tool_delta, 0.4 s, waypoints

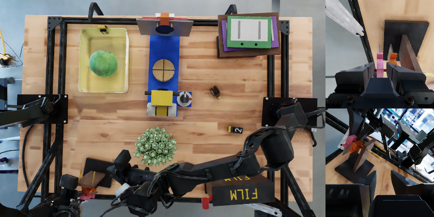R -178 586 -190, -91 41 5, -19 -51 84, 24. L -301 629 -294, 27 96 -10, 18 5 98, 19. Camera 737, -2 100 3, 100 2 0

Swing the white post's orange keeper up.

R493520492499498504495 L500500489500500500499
